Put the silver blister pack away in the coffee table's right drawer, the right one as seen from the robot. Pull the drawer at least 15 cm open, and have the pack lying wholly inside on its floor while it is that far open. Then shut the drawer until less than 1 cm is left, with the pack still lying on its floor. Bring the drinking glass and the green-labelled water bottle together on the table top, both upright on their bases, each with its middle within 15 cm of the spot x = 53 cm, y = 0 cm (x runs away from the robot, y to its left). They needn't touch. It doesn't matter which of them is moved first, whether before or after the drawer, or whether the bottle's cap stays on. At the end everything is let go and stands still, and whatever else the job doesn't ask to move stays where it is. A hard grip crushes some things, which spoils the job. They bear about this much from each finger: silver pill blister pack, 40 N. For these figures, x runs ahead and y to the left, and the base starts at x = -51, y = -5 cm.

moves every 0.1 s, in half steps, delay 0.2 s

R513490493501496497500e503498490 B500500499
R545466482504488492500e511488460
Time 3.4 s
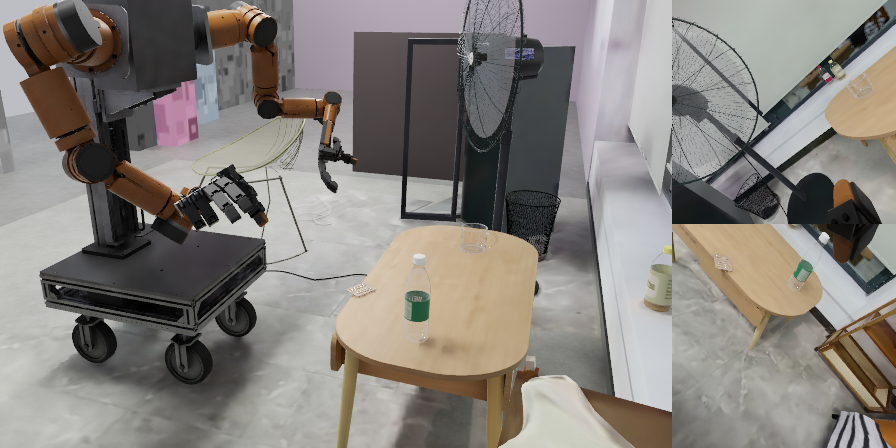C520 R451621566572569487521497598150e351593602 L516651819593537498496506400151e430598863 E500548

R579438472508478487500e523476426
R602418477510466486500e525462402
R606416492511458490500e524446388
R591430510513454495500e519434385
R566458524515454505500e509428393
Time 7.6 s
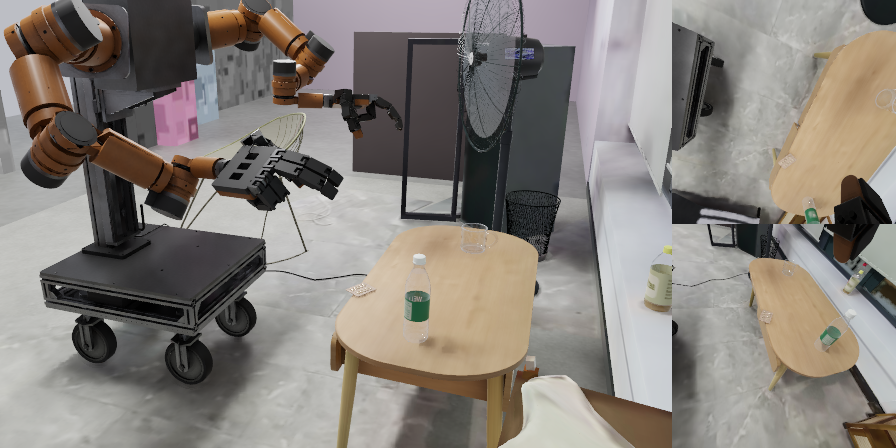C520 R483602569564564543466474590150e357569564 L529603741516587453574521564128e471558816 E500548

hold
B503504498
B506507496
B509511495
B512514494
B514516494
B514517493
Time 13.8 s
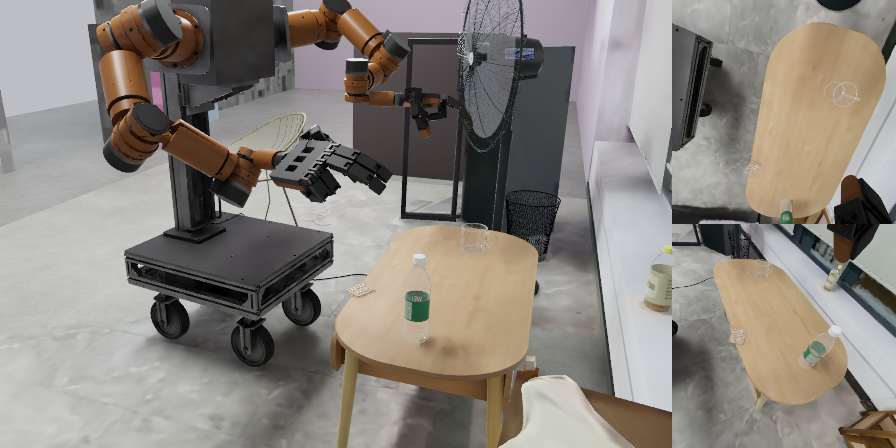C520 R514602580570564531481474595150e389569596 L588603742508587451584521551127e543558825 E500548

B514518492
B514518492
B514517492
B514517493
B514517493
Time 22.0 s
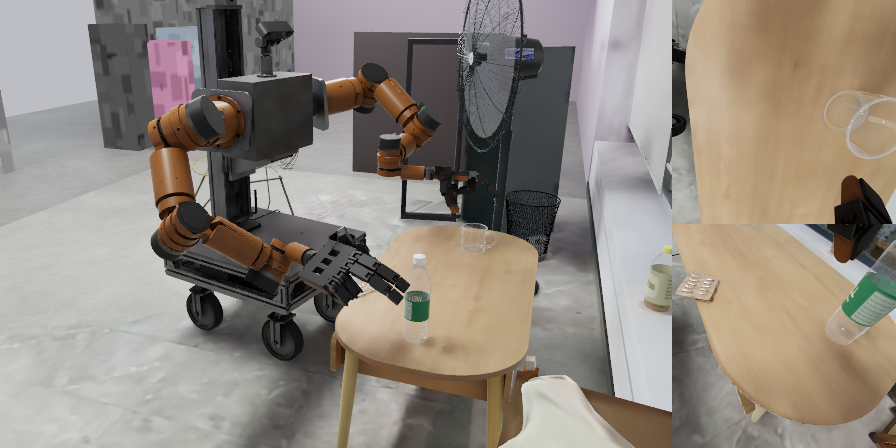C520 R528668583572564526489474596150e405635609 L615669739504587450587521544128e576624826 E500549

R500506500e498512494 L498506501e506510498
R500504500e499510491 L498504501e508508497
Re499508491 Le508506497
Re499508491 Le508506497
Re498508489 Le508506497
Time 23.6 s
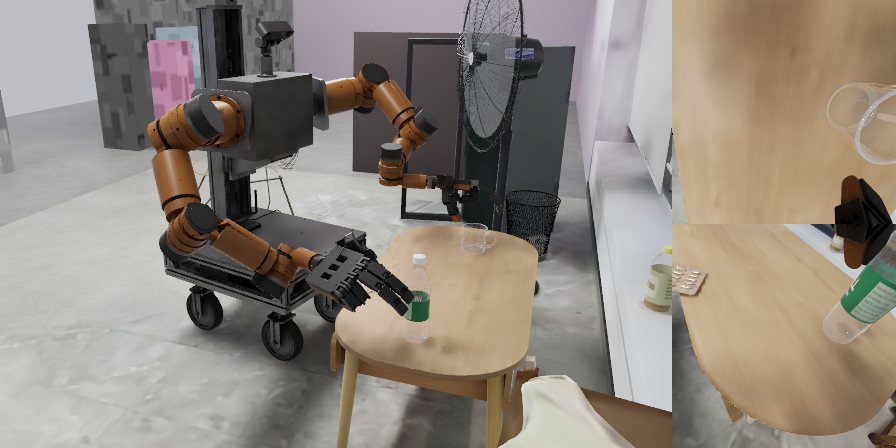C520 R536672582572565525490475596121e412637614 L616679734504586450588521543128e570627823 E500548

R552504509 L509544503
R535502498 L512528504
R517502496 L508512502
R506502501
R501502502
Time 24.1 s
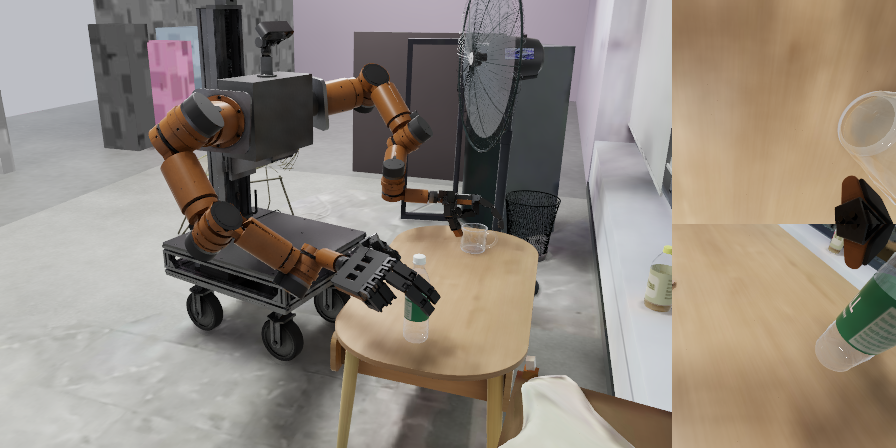C520 R549673585572565525489475596121e424638620 L619689736504587450587521544128e564630822 E500548

hold
hold
hold
R499498498502500499460 L499500503498500501460
R497494499502500499460 L499500503498500501460
R499496498502500499462 L499502503500500500482
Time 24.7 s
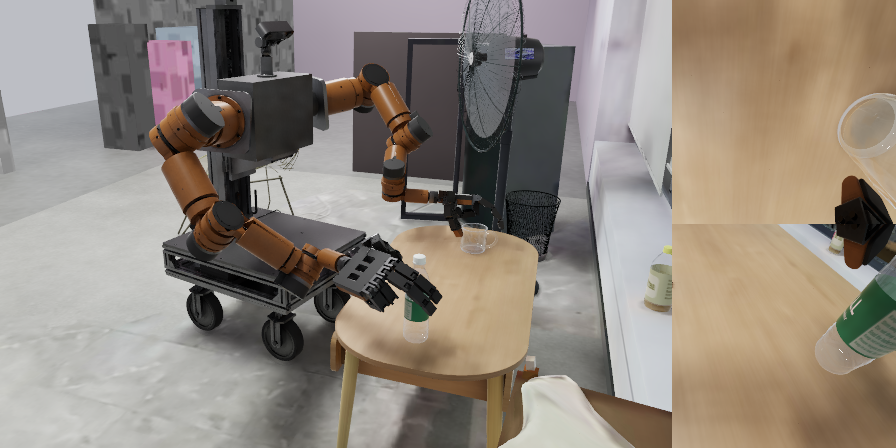C520 R549673585572564526489474596081e425638621 L619689736504586450587522544088e564630822 E500548

R499500498500500500463 L498500501500500500483
R500502500500500500489 L498500501500500500495
hold
R500488500 L500488500
R500474500 L501474502
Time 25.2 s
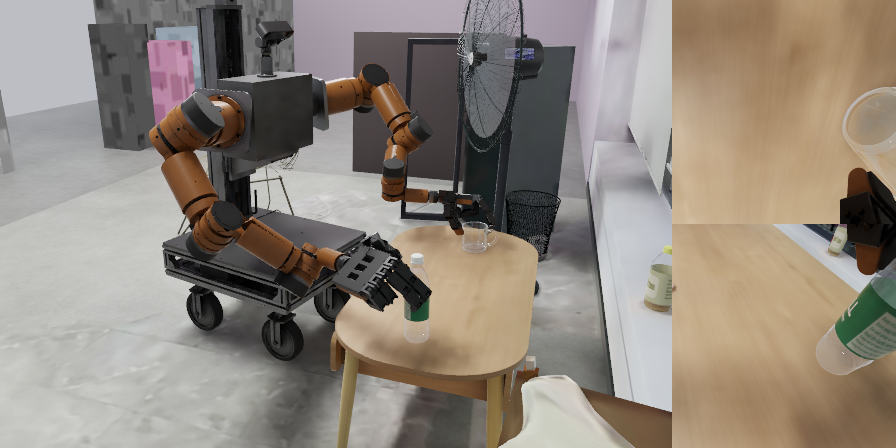C520 R549672585573564526489474596046e424638620 L619689736504586450587521544072e565630823 E500548

R499472498 L502472499
R499478498 L502478499
R500490500 L500488500
hold
hold
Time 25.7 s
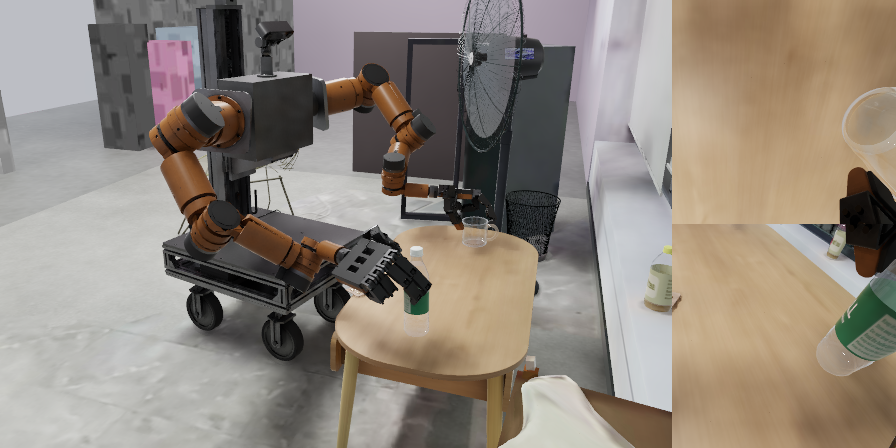C520 R549667585572564526489474596046e423637618 L619684736504586450587521544072e568629824 E500548

hold
R508500526500498500500 L492500484500508500500
R516500554500494500500 L482500466500514500500
R529500591501488502500 L473500444501524502500
R535500616501486502500 L463500426501532502500
R538500626502486499500 L459498419499536503500
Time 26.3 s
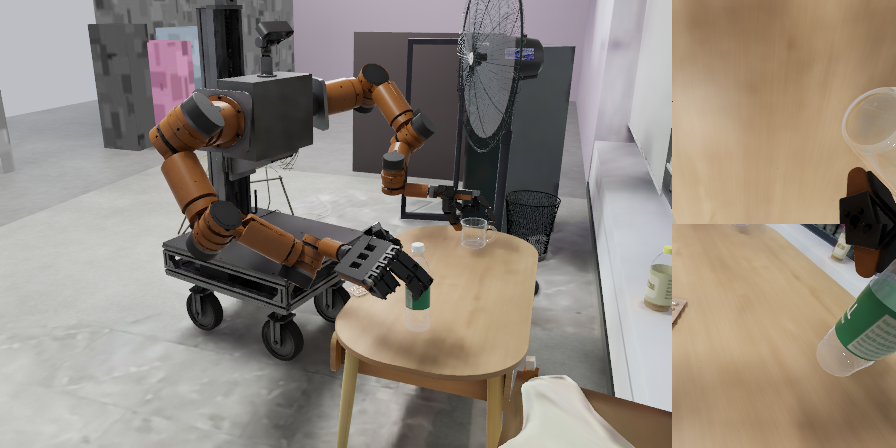C520 R552667596570565529485474595045e426638621 L615684728498587450592522534072e569628823 E500548

R540500629503486501500 L454498413499538503500
R538500631503486501500 L457498413501538502500
R538498631502484499500 L458498415501536502500
R537500622500486500500 L464498428501530502500
R534500614501488502500 L469498439501526502500
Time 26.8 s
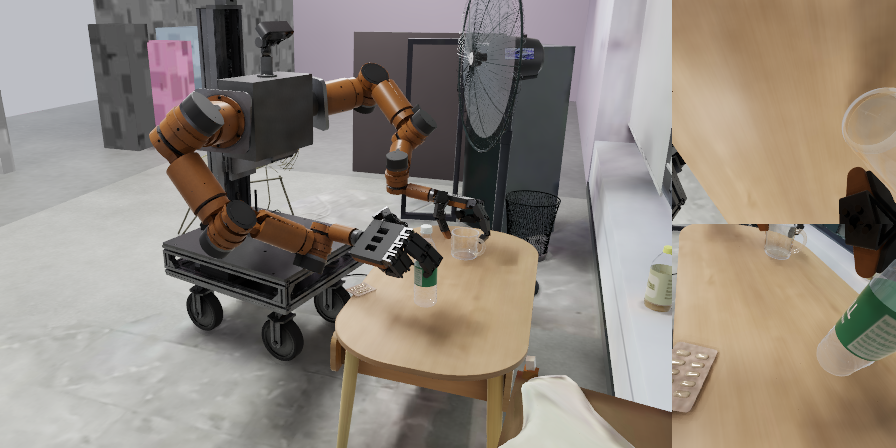C520 R562667630566564539472472592045e433641633 L603684705478587455597524499072e568625819 E500548

R526508586501490502500 L482510462498516501500
R518516560500492500500 L490524481500508500500
R508524531 L493528493
R501530509 L496522498
R500518500 L497512499e481510496
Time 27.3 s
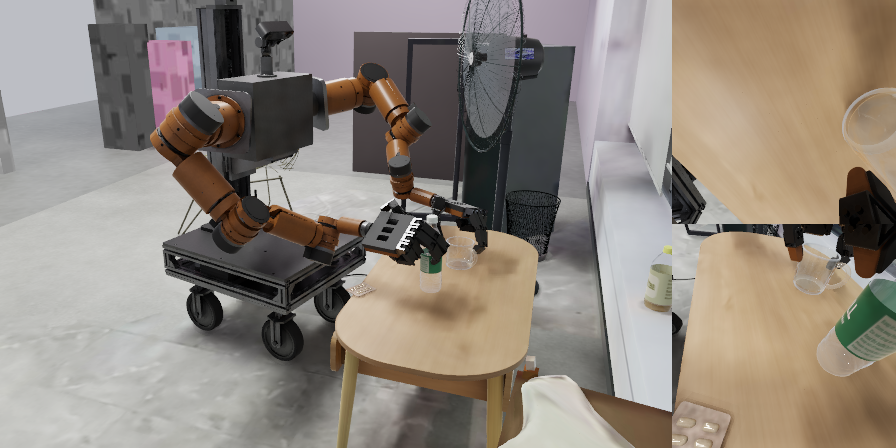C520 R568670650562564545465472589045e440642643 L599688696472587459596525486072e561622814 E500548

R500504500 L497504499e499512506
hold
hold
hold
R499504503502500499540 L500500500500500500540
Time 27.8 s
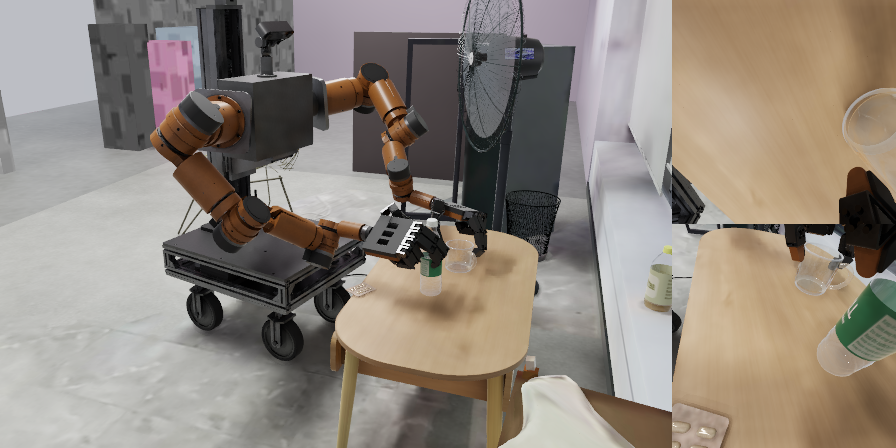C520 R568672650562565544465472589045e440642645 L598689696472587459596525486072e558623813 E500548

R499504503502500499540 L500500500498500501540
R499502503500500500540 L500500500498500501524
R500502500500500500530 L500502500500500500511
R500502500500500500512
hold
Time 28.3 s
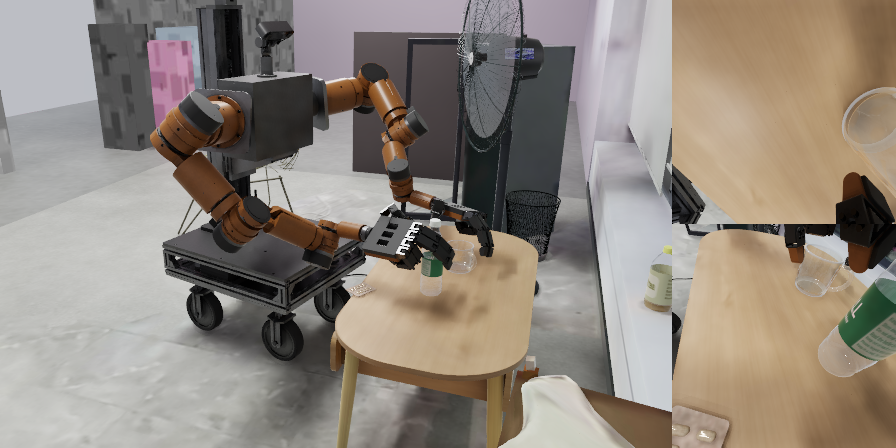C520 R568672650562564545465471589112e440642645 L598689696472586458596525486120e558623813 E500548

hold
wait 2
R478496493500500500487 L497496502
R455490486500500500487 L495492503
R427490462 L496488505
R407490446503500498500 L494486506
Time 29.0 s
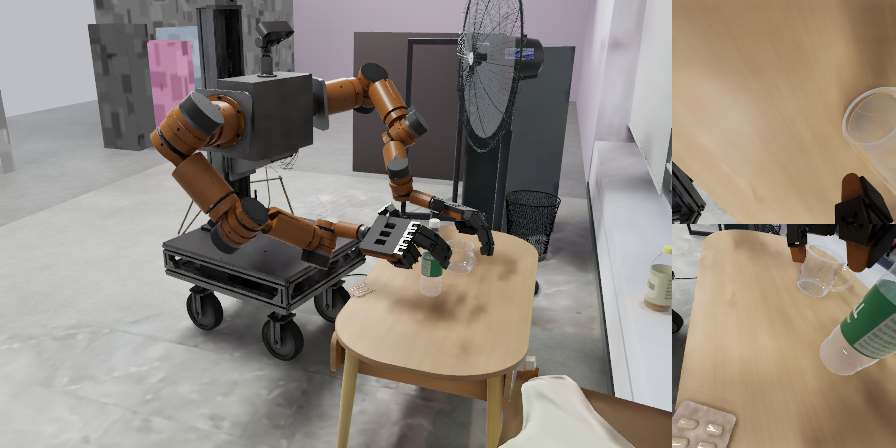C520 R564671649562564545465471589100e434643640 L598688696471586458596525486120e560624815 E500548

R407496475533496488500 L496484505
R413502509561492479500 L497480502
R404490522577492476500 L498474501
R394476524588496473500 L498468501
R383470512591502474500 L501464502
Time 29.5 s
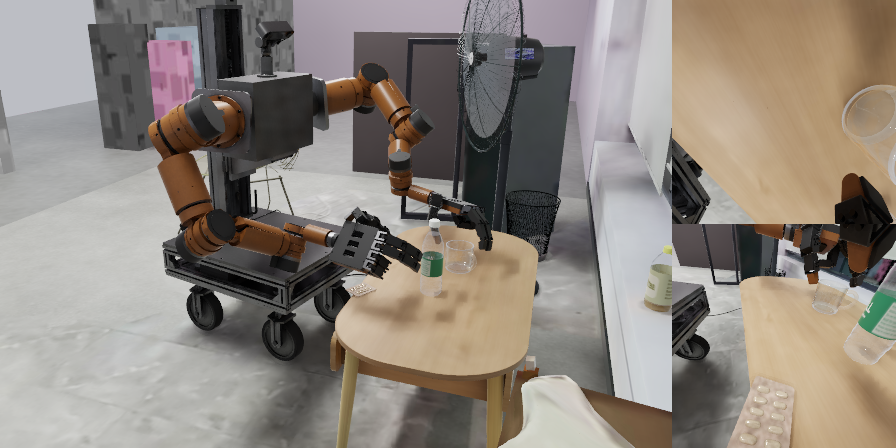C520 R539667647567529568454444569100e411647627 L596683697471586458596525486120e567624818 E500548

R376468500590506477500 L501460502
R374486483589512479500 L496460505
R375504470591516481500 L494462509
R385546460587520483500 L490470518e524508522
R393580451583524488500 L488476525e523512528
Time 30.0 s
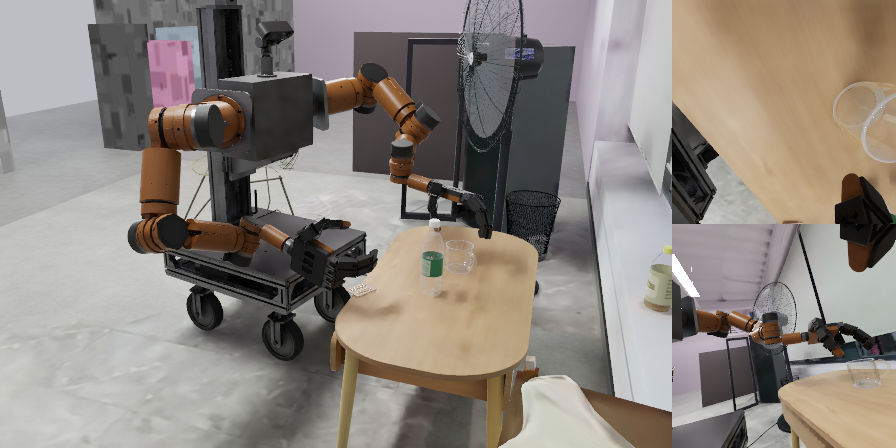C520 R507660645570452553439421509100e381647625 L595673699471586458596525486120e574622822 E500549

R416608452569524493500 L485486532
R437626455559524495500 L483490535
R452634460551522497500 L483494533
R461638463545520499500 L485496532
R475642466538518499500 L486496529
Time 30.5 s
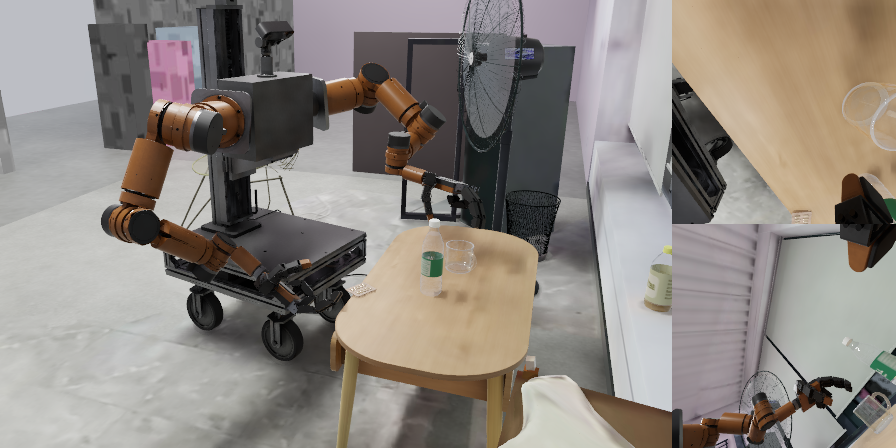C520 R485690632569428493429434475100e367645630 L590668706471586458596525486120e580623827 E500549

R484644469531516499500 L486496526
R492632474528514498500 L487496523
R496624476526514499500 L490498521
R535582469516508502500 L492498517
R576542466506502501500 L491498516
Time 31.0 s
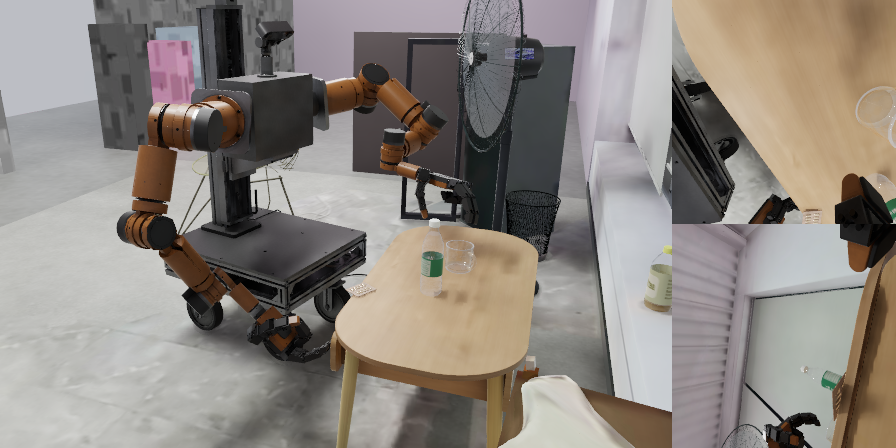C520 R479727623564435458423445468100e378651635 L587667713471586458596525486120e583624831 E500548

R587514464 L493498514
R585500469 L495498511
R562498478 L497500507
R542496487 L497500507
R520498494 L498500504
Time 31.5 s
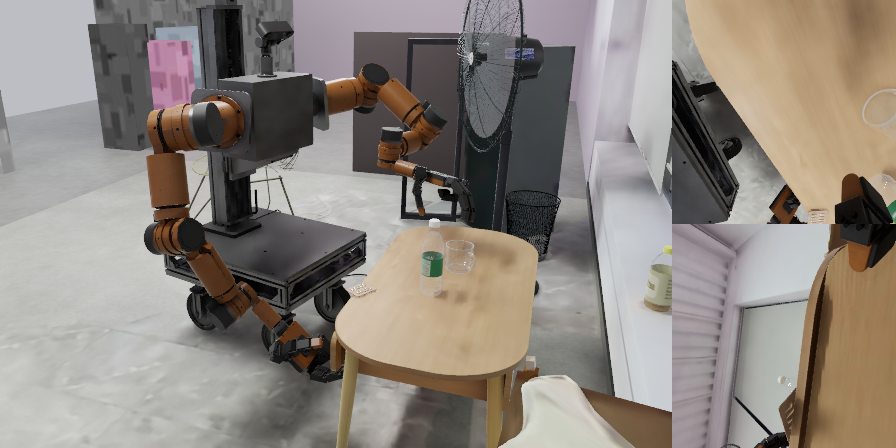C520 R499732615564436456423446467100e394654637 L585666716471586458596525486120e584624833 E500548

R506500498
hold
hold
hold
R497500499500500500460
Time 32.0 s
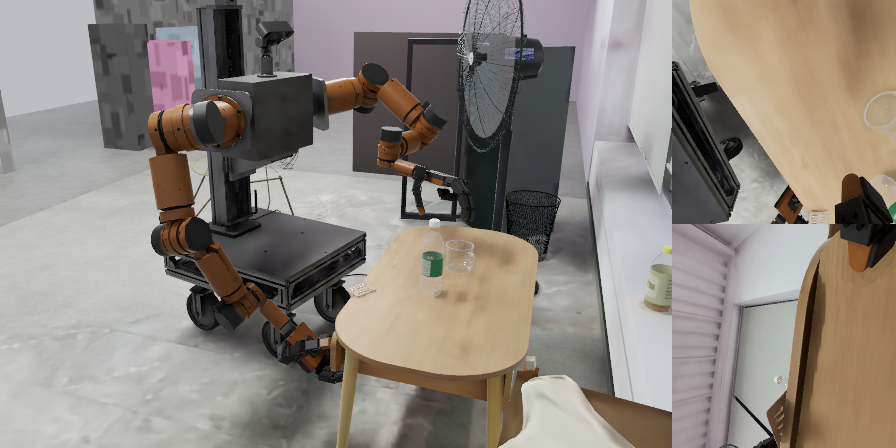C520 R502732614564436457423446467100e398655637 L585666717471586458596525486120e584624834 E500548

R497500499501502502460
R497500499501502502487
R498500501502500499487
R475500509
R452500517
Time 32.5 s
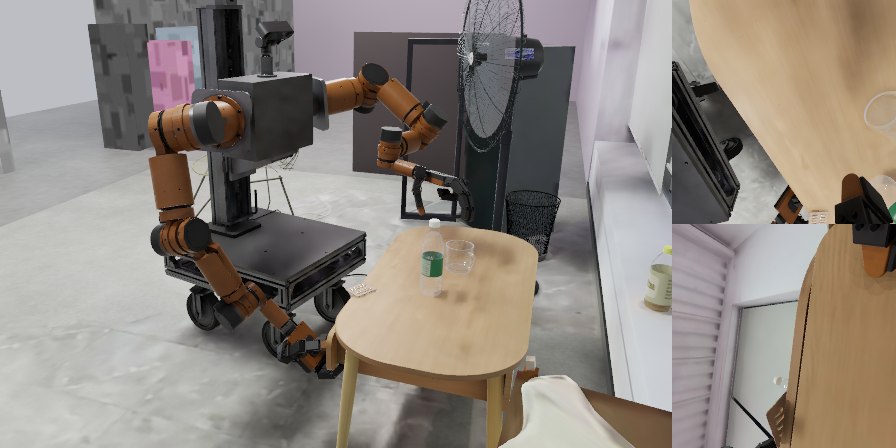C520 R502732615564437456423446466045e396654637 L585666717471586458596525486120e584624834 E500548

R422502527
R400500534
R393502537
R395504538
R414504530
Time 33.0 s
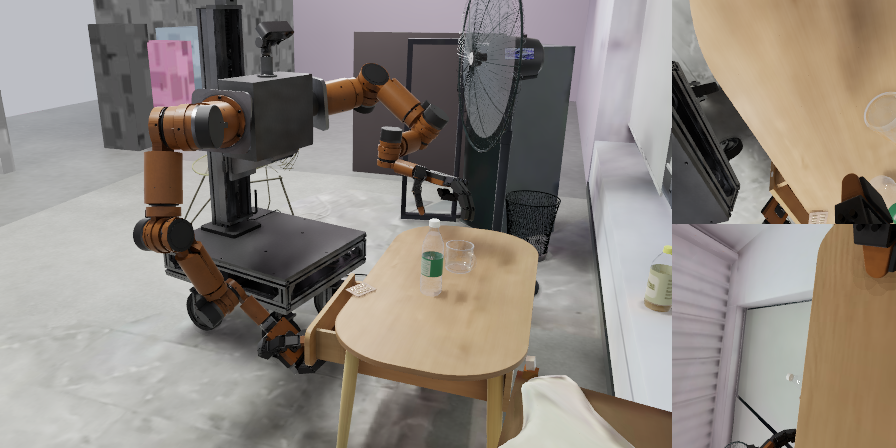C520 R481732622563436456423446466046e384653637 L585666717471586458596525486120e584624834 E500548

R433502522
R457500514
R471500510
R485500503
R494500499
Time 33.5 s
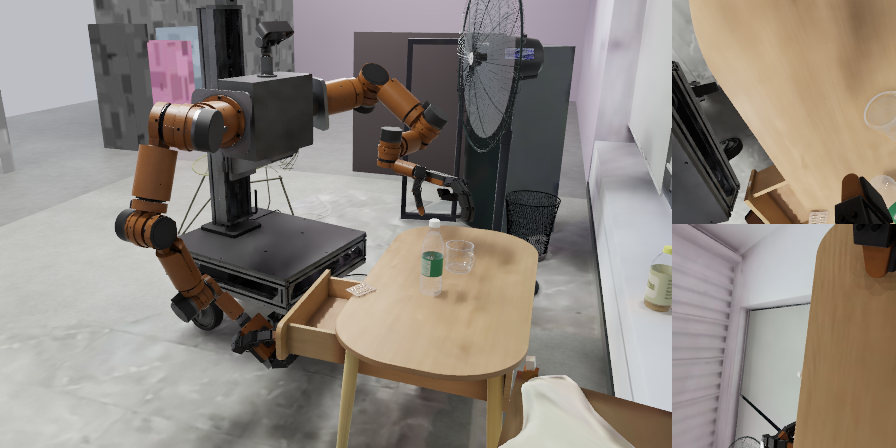C520 R465732628564437456423446466046e374651638 L585666717471586458596525486120e585624834 E500548

hold
hold
hold
R501500497498500501540
R501502497498502501540
R501502497498502501527
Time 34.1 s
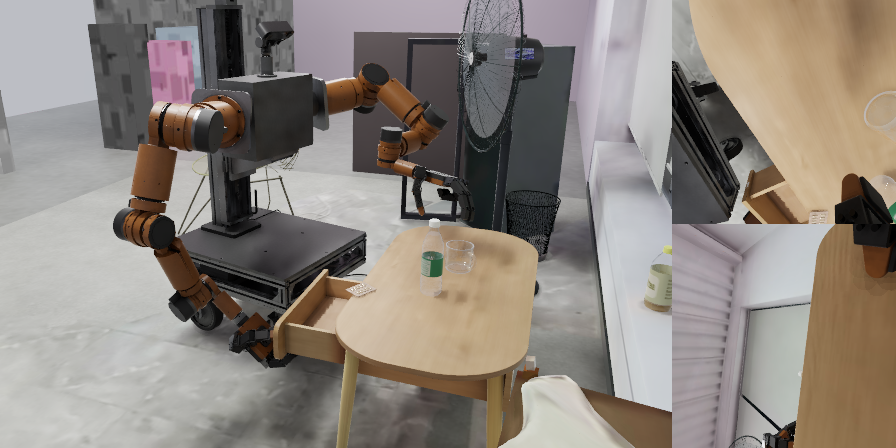C520 R465732628564437456423446466073e373651638 L585666717471586458596525486120e585624834 E500548

R500500500500500500514
hold
hold
hold
hold
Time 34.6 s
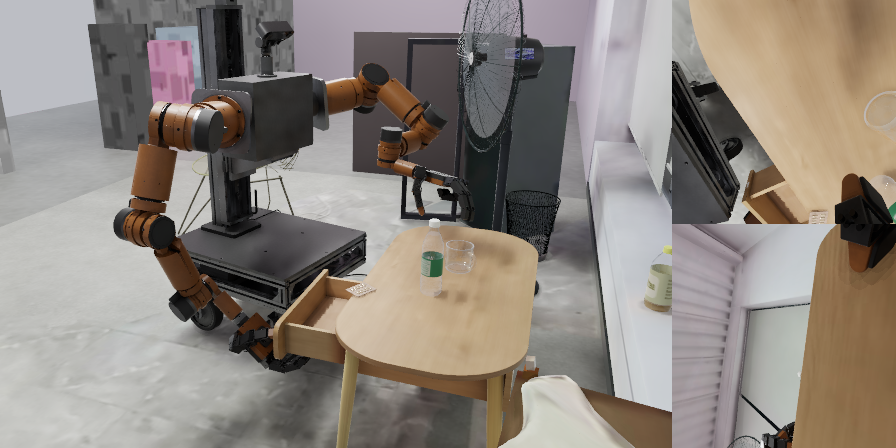C520 R465732628564437456423445467100e372651639 L585666717471586458596525486120e584624834 E500548

hold
R473500510
R447500521
R412502534
R390502544
R420478557491492504500
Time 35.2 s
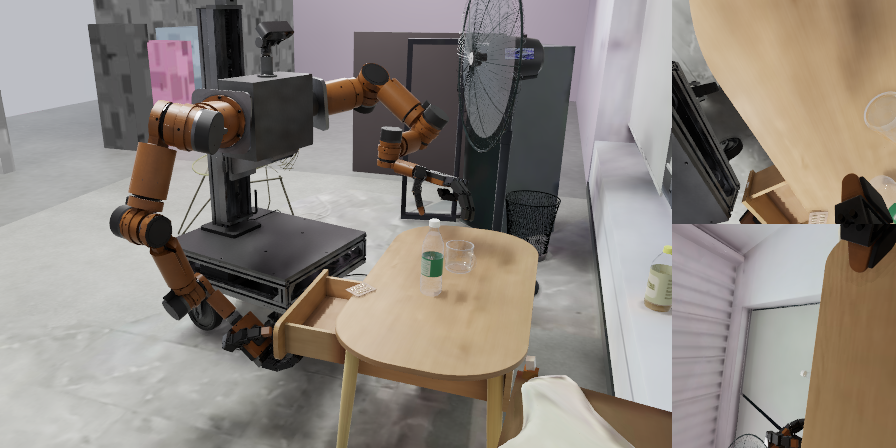C520 R454732632563436456423446467100e368650640 L585666717471586458596525486120e584624834 E500548

R459454565480484506500
R498424573470480505500
R527402585461474506500
R539398587459472508500
R541398591458472509500
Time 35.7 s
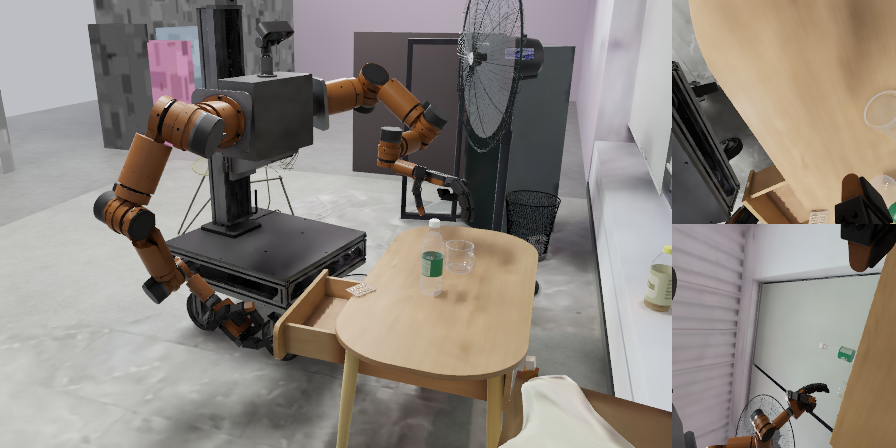C520 R446716652572432484431434469100e356645644 L585666717471586458596525486120e585624834 E500549

R543404594453472509500
R546410599448470513500
R553416602441466515500
R558422603433464518500
R564438597428464521500
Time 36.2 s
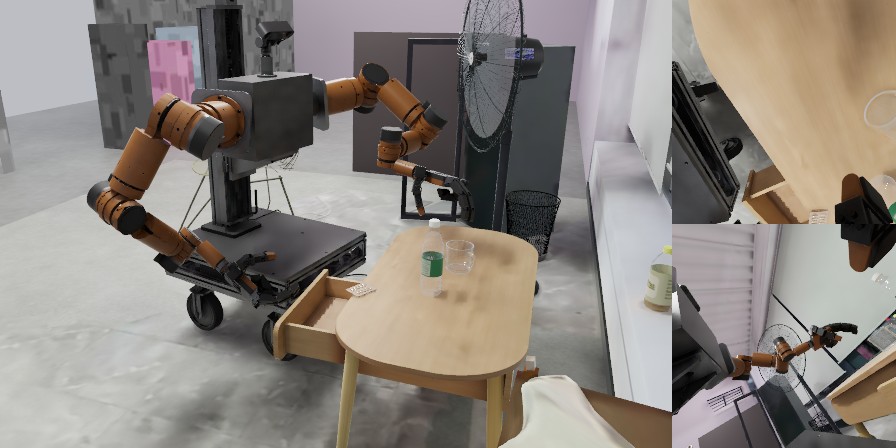C520 R459690679576449541448415490100e351644650 L585666717471586458596525486120e585624834 E500549

R569452589423464522500
R570472566420466524500
R570488547420468527500
R572502517421472529500
R573512495422474530500
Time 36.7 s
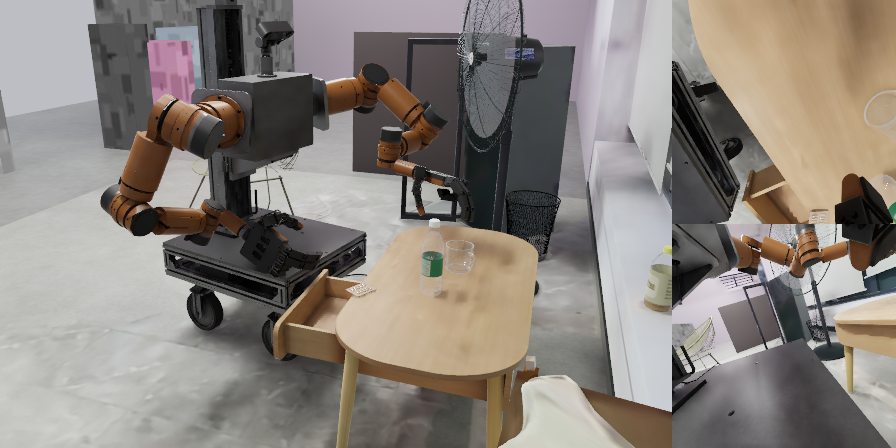C520 R477682701556520580466417545100e360650659 L585666717471586458596525486120e585624833 E500549

R576520466418476533500
R578522444418480533500e622534496
R579518416420484534500e631526477
R580514396416484537500
R578504386422488535500
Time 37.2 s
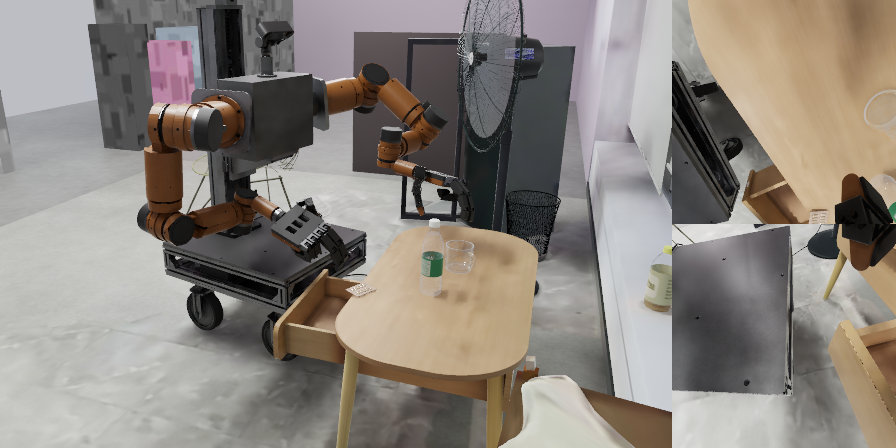C520 R496689688520588543472463589100e386658662 L585666716471586458596525486120e585624833 E500549

R574496381428492533500
R561492397443494526500e593484460
R549488415456496520500e576480459
R534490439467498515500
R522494461479500509500
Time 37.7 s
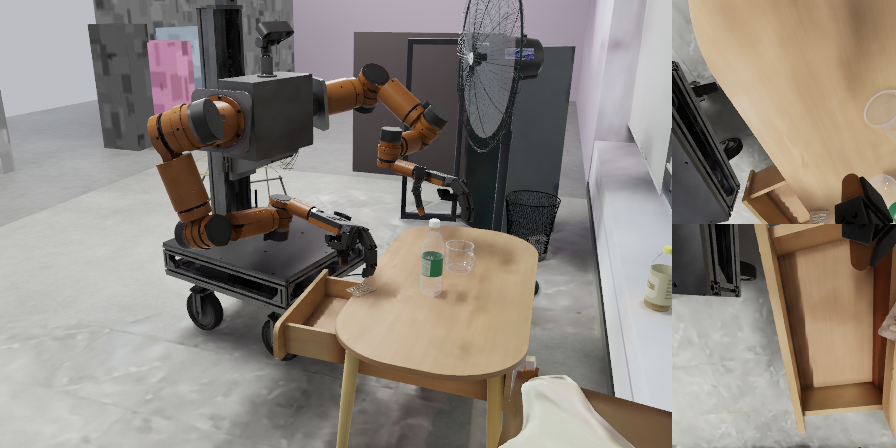C520 R512690660489598483468513594100e411658655 L585666717471586458596525486120e585624833 E500548

R511498481492500506500
R504500495
hold
hold
hold
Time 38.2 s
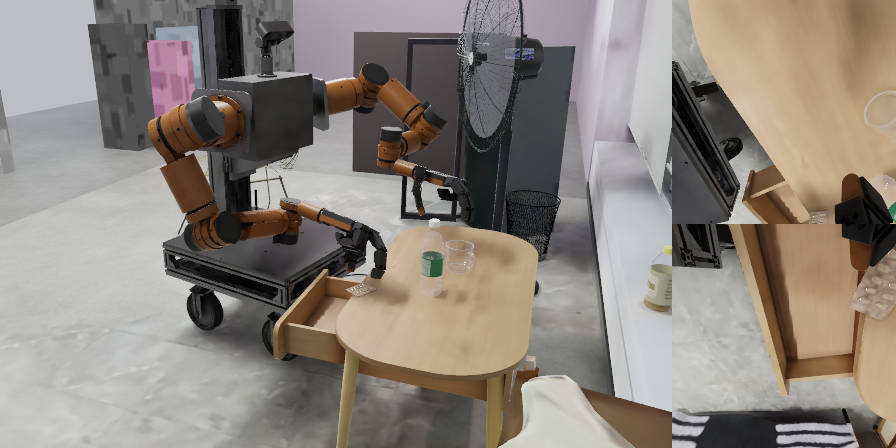C520 R515689655485596475467519592100e417656653 L585666717471586458596525486120e585624834 E500548

R500522500499498498480
R502544499501496497480
R499548496
R499544496
R499534498
R498524501
R500512500e507496493
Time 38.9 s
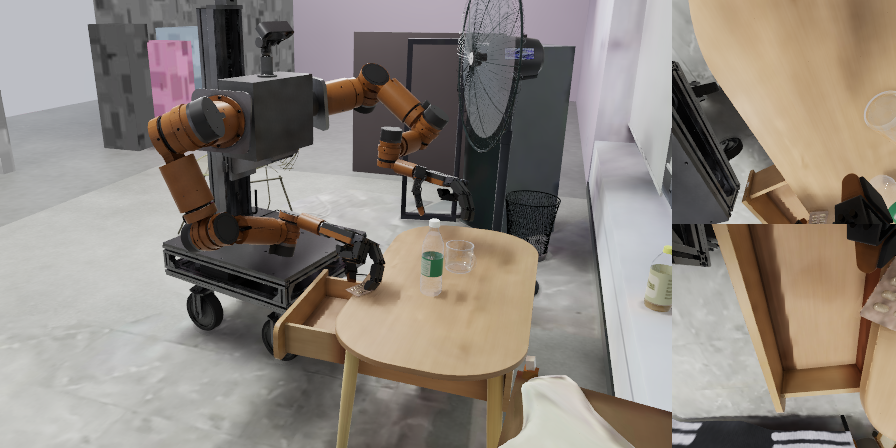C520 R516700654487596475466519592080e416656652 L585666717471586458596525486120e585624834 E500548

Re506496491
hold
hold
hold
R497502502500500500460
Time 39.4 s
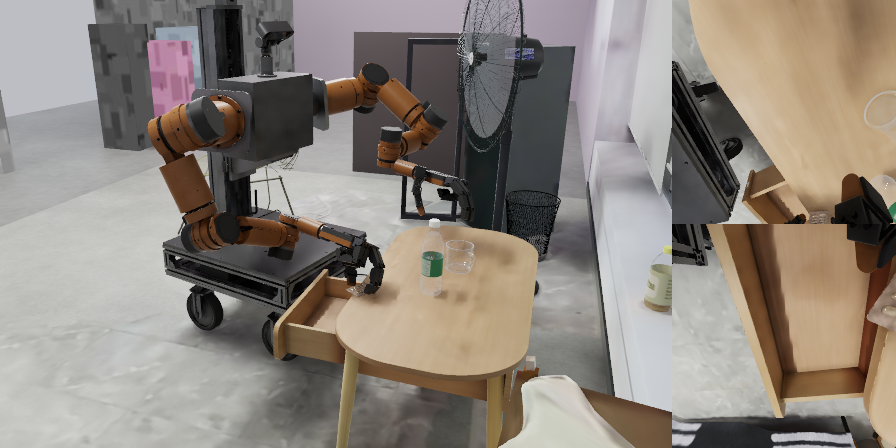C520 R516701654487596475466519592080e416656652 L585666717471586458596525486120e585624834 E500548

R494504502498498501460
R496502501499498503491
R500502500
hold
hold
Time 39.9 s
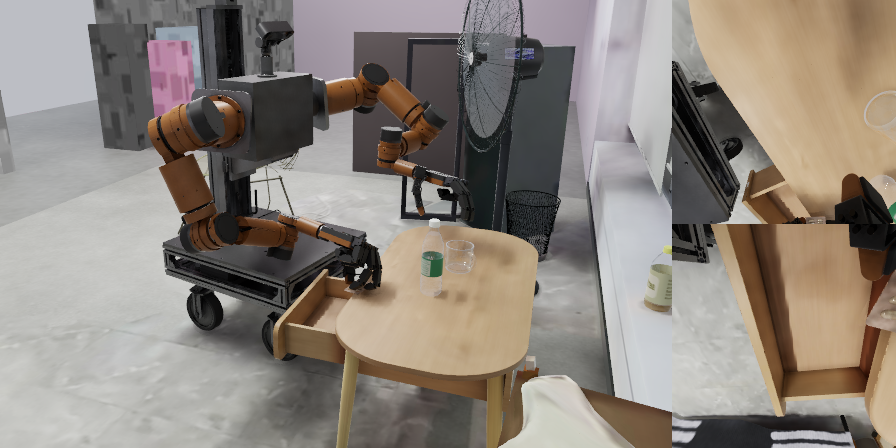C520 R515702655486596474465519591038e416656652 L585666717471586458596525486120e585624834 E500548

R500484500
R500468500
R500470500
R500476500
R502488499
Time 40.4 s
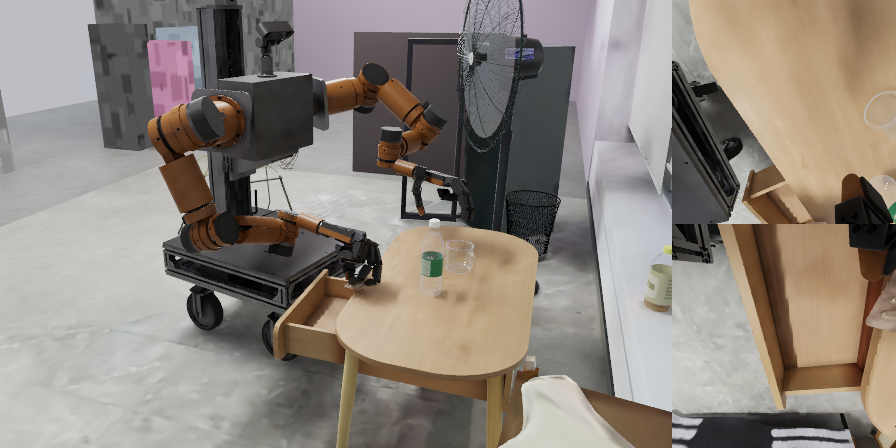C520 R515697655486596474464519591038e416656651 L585666717471586458596525486120e585624834 E500548

hold
hold
hold
R473500489503514498500
R448498479505528497500
R417498469509542499500
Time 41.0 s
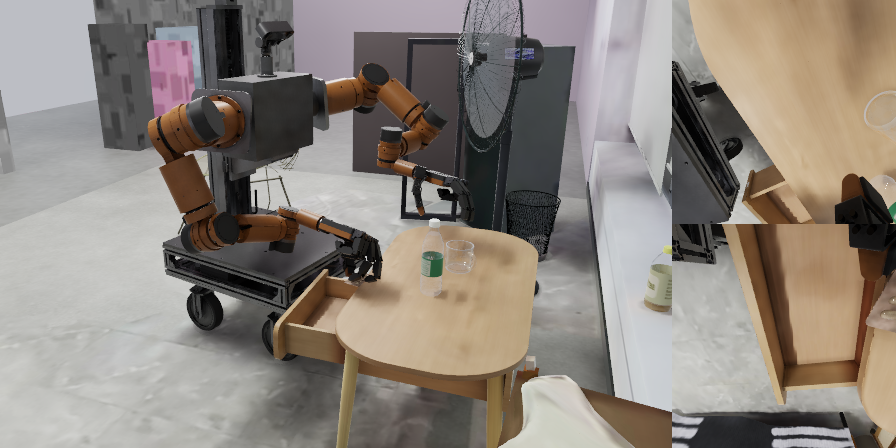C520 R513695653485596476469519593038e415656652 L585666717471586458596525486120e585624834 E500548

R393498458512554497500
R404516463512548497500
R422532470509538499500e489504505
R458558484504520499500e497500499
R492580496
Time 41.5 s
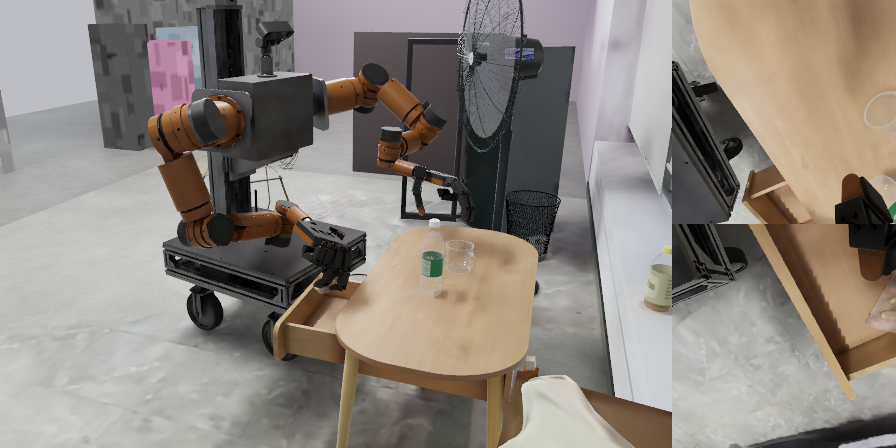C520 R489698644481598492511510599038e411658659 L585666717471586458596525486120e585624834 E500548

R496588498
R497588499
R496574501
R494560502
R494544502e516496506
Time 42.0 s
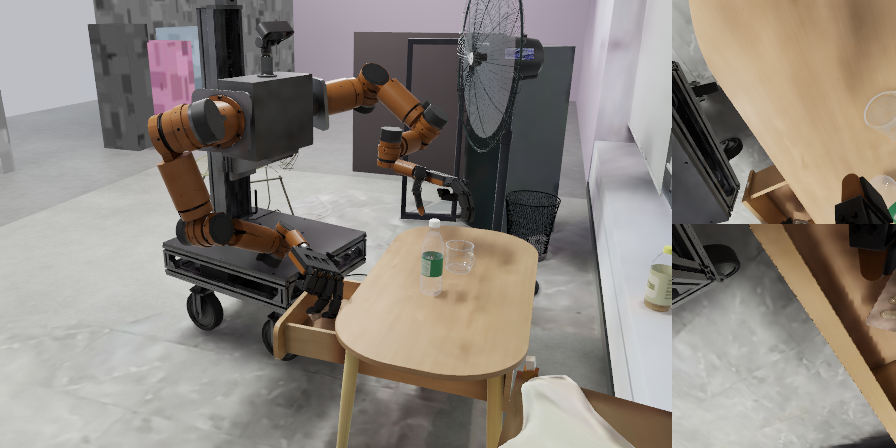C520 R488720643482598493512510599038e411658661 L585666717471586458596525486120e585624834 E500548

R497518502e517496493 Le502498499
Re512496490 Le502498499
Re511498491 Le500498500
Re511498491 Le500500500
R500512500
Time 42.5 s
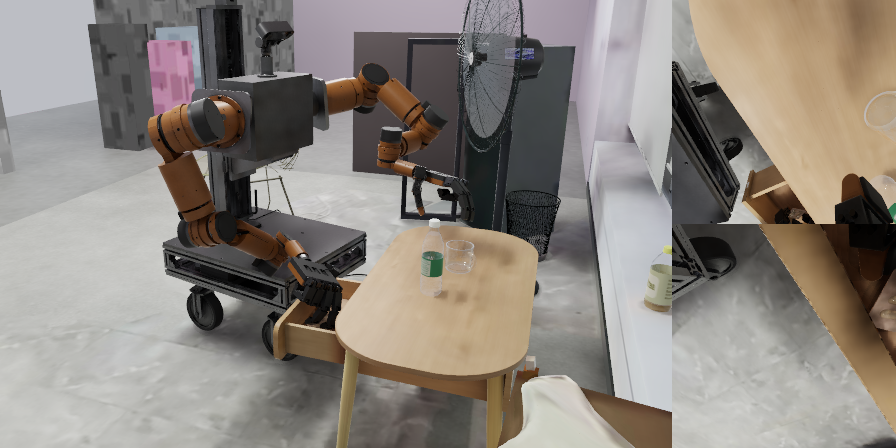C520 R487725644481598493512510599038e413658662 L585666717471586458596525486120e585624834 E500548

R500512500
R497506499
R498502501
hold
R497500499501500502536
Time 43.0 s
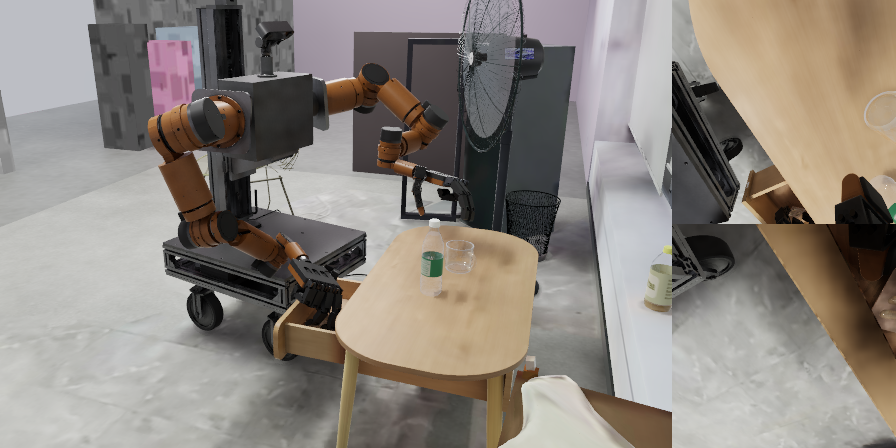C520 R487727643481598493512510599038e414658662 L585666717471586458596525486120e585624834 E500548

R496500498501500502536
R499500498500500500512
hold
hold
hold
